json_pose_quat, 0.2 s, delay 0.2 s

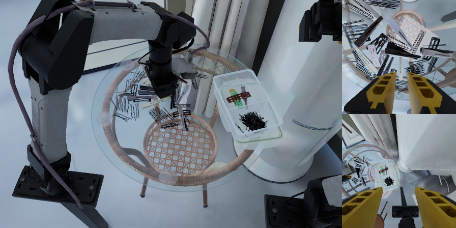R 275 -255 309, 46 -2 -89, 2 -100 3, 60. L 292 88 58, 0 1 -100, -87 -49 0, 20. Camera -199 1 695, 54 7 -84, 12 -99 0
{"right": {"position": [0.275, -0.255, 0.309], "rotation": [0.012, 0.972, 0.011, 0.235], "gripper": 0.060}, "left": {"position": [0.292, 0.088, 0.058], "rotation": [0.003, -0.863, 0.505, 0.002], "gripper": 0.020}}

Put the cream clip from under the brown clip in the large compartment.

{"right": {"position": [0.275, -0.255, 0.308], "rotation": [0.011, 0.972, 0.011, 0.235]}, "left": {"position": [0.289, 0.095, 0.055], "rotation": [0.002, -0.863, 0.506, 0.008]}}
